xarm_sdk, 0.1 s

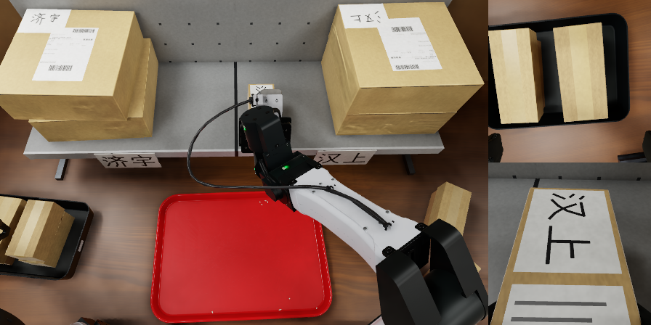R 462 -44 198, 87 3 -49, 3 -100 0, 60. L 203 479 220, 27 -2 -96, -16 -99 -3, 93. Camera 51 0 784, 46 -1 -89, 1 -100 1
right.set_servo_cartesian([461.9, -44.1, 198.4, -179.7, -60.9, 1.8])
right.set_gripper_position(549)
left.set_servo_cartesian([202.6, 478.9, 219.7, -178.5, -15.5, -9.7])
left.set_gripper_position(847)

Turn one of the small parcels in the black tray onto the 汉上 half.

right.set_servo_cartesian([460.6, -44.6, 177.9, -180.0, -60.5, 2.0])
right.set_gripper_position(183)
left.set_servo_cartesian([231.9, 465.3, 164.8, -180.4, -14.7, -5.4])
left.set_gripper_position(850)
